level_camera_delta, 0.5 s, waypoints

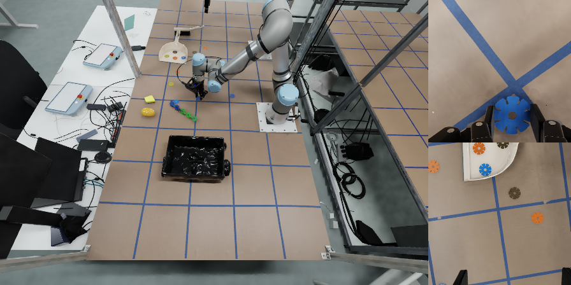R -17 644 1369, -9 99 6, 14 -5 99, 88. L -61 993 907, 0 100 0, -81 0 58, 38. Camera 1018, 4 88 48, 100 -5 0

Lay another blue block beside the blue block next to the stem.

L484476502500500500498
